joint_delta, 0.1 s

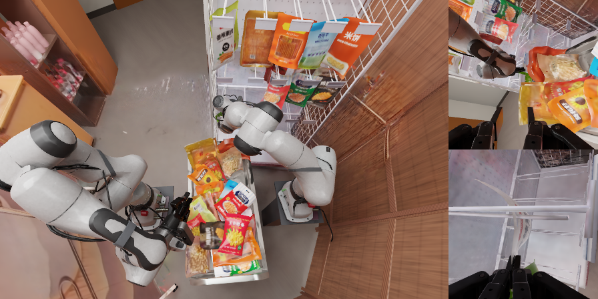R joints 70 54 -38 -109 -3 158 138, 585 -119 88, 38 -35 -86, -92 -6 -38, 3. L joints -120 -25 -36 -166 39 96 -75, -45 151 360, 84 -41 -35, -45 -17 -88, 35. Camera -244 9 1275, 42 -3 -91, -5 -100 1

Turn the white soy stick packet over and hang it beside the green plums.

R500495501497500499499497 L500500500500500500500499
